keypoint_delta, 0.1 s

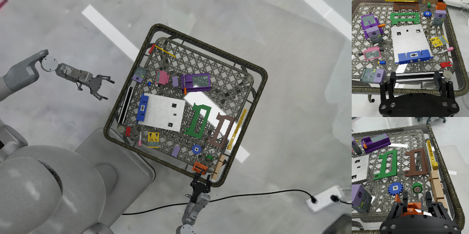R 126 1384 -127, 36 36 86, 90 11 -42, 32. L -296 1308 252, 81 50 -31, -36 1 -93, 69. Camera 1491, 0 99 10, 100 0 0

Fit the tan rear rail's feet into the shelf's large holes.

R523519478509490500502483505 L500500500
